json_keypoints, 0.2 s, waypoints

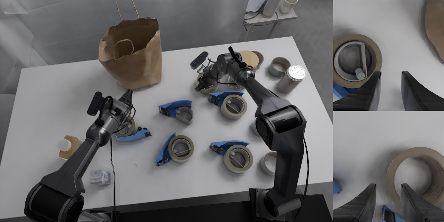R 486 -155 89, 28 21 -94, 60 -80 -1, 28. L 372 178 153, 44 11 -89, 79 -52 33, 21. Camera 15 14 871, 42 1 -91, -11 -99 -6
{"right": {"points": [452.4, -180.2, 201.6, 471.1, -135.2, 89.3, 500.1, -174.0, 89.0]}, "left": {"points": [318.5, 165.3, 259.9, 387.7, 167.7, 159.8, 355.6, 189.0, 146.4]}}

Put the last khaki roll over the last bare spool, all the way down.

{"right": {"points": [454.5, -181.0, 194.6, 473.3, -136.0, 82.3, 501.7, -174.2, 81.9]}, "left": {"points": [319.0, 165.3, 259.7, 387.6, 167.8, 159.2, 356.0, 188.9, 146.2]}}
